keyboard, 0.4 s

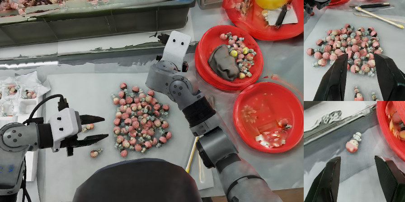R 66 640 309, 28 76 59, 91 -1 -41, 40. L -111 565 112, 86 46 22, 25 -1 -97, 31. Camera 675, 0 95 30, 100 0 0

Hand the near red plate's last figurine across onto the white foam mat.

R> f1 w1 x9
